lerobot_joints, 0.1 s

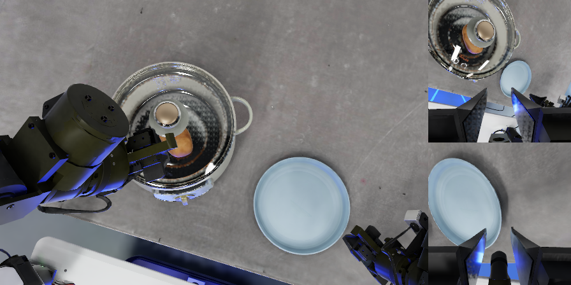R joints -7 78 46 -49 -24 20, 246 -261 71, 16 38 -91, -39 -82 -42, 31. L joints -35 85 103 -79 5 -67, 261 103 299, 31 -34 -89, 45 -77 46, 33. Camera 208 2 799, 20 6 -98, 29 -96 0
{"right_j1.pos": -7.0, "right_j2.pos": 77.5, "right_j3.pos": 46.0, "right_j4.pos": -48.6, "right_j5.pos": -24.2, "right_j6.pos": 20.4, "right_grip.pos": 35, "left_j1.pos": -35.0, "left_j2.pos": 84.7, "left_j3.pos": 103.0, "left_j4.pos": -79.4, "left_j5.pos": 5.3, "left_j6.pos": -67.2, "left_grip.pos": 38}

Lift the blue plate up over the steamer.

{"right_j1.pos": -6.5, "right_j2.pos": 78.1, "right_j3.pos": 45.4, "right_j4.pos": -47.2, "right_j5.pos": -24.1, "right_j6.pos": 20.9, "right_grip.pos": 34, "left_j1.pos": -35.0, "left_j2.pos": 84.7, "left_j3.pos": 103.1, "left_j4.pos": -79.5, "left_j5.pos": 5.3, "left_j6.pos": -67.3, "left_grip.pos": 37}
